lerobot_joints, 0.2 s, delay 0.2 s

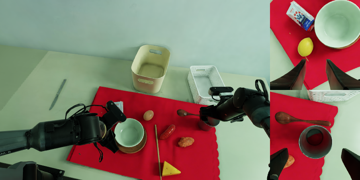R joints -3 96 -64 1 52 -13, 348 -317 122, 22 0 -97, 15 -99 3, 100. L joints -59 84 -55 19 62 -30, 195 103 153, 34 7 -94, -56 -78 -26, 38. Camera 5 -45 694, 59 11 -80, 18 -98 0
{"right_j1.pos": -2.6, "right_j2.pos": 95.8, "right_j3.pos": -64.4, "right_j4.pos": 1.2, "right_j5.pos": 51.6, "right_j6.pos": -12.9, "right_grip.pos": 100, "left_j1.pos": -58.6, "left_j2.pos": 83.5, "left_j3.pos": -55.3, "left_j4.pos": 19.3, "left_j5.pos": 62.0, "left_j6.pos": -29.8, "left_grip.pos": 38}

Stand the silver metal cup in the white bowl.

{"right_j1.pos": -2.8, "right_j2.pos": 101.2, "right_j3.pos": -69.9, "right_j4.pos": 1.1, "right_j5.pos": 56.5, "right_j6.pos": -14.4, "right_grip.pos": 100, "left_j1.pos": -46.2, "left_j2.pos": 68.8, "left_j3.pos": -45.4, "left_j4.pos": 17.1, "left_j5.pos": 59.9, "left_j6.pos": -27.7, "left_grip.pos": 58}
